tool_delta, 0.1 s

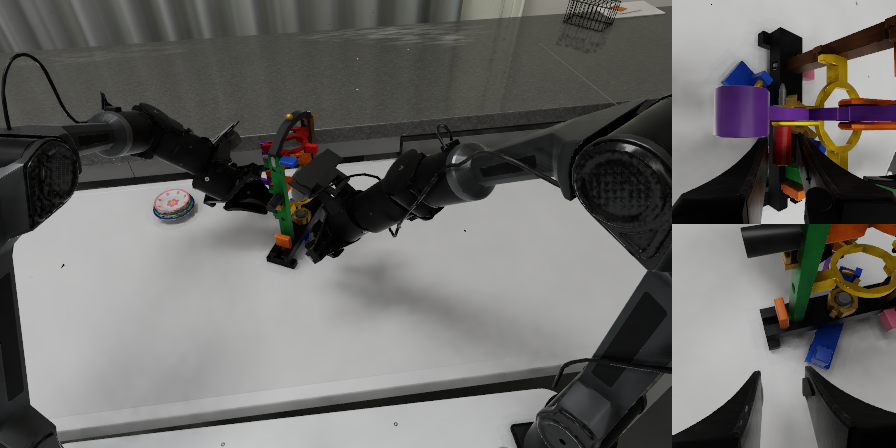R -45 496 478, -52 79 32, 55 2 84, 27. L -138 509 581, 70 70 15, 71 -64 -28, 22. Camera 582, -3 70 72, 100 4 0

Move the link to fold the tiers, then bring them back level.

R502515498482506508501 L501500486500501500501
